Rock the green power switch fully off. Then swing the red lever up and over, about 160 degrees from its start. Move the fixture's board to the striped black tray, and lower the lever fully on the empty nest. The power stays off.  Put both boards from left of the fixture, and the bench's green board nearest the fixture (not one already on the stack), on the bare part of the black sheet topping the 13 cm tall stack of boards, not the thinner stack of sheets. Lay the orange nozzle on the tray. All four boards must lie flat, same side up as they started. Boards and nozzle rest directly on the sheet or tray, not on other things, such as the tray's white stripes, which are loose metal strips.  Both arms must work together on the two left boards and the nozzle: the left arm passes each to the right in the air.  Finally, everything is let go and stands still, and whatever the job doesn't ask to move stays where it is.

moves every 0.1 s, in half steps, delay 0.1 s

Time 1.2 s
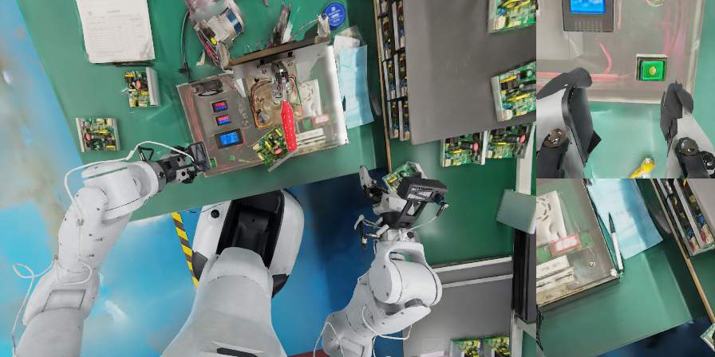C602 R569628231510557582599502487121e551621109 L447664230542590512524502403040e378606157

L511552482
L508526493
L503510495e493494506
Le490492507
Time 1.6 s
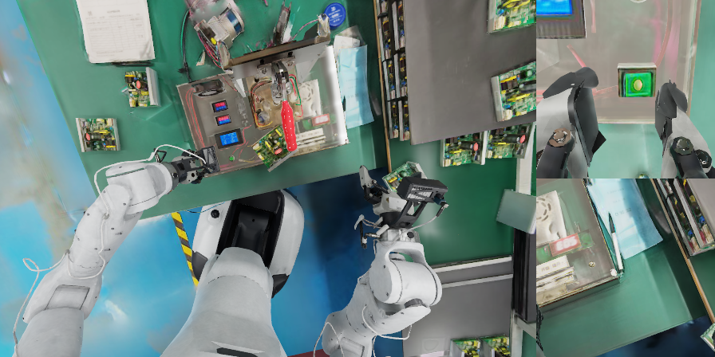C602 R569628231510557582599502487121e551621109 L449671228542590510523500403037e378606157

hold
hold
hold
L504504499500500500463
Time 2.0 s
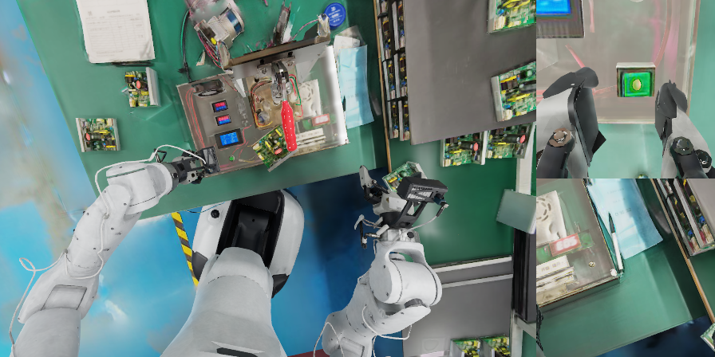C602 R569628231510557582599502487121e551621109 L449671228541591510522501403037e378605158

L506510498500498500463
L506510498500498500476
L504512499500500500495e491492511
L502514499e487490514
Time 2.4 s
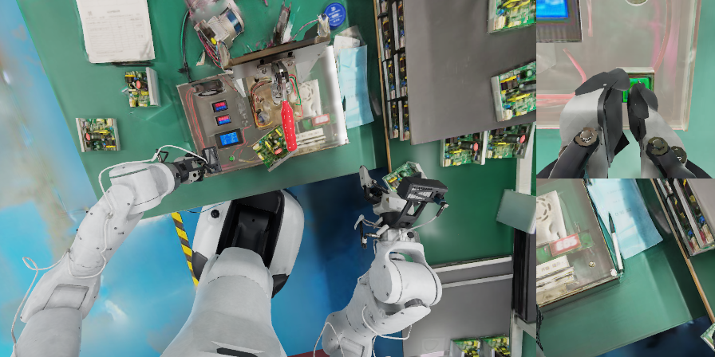C602 R569628231510557582599502487121e551621109 L450672228542590510523501403000e378606158

L496514499
L498512499
L498514501
L498512501
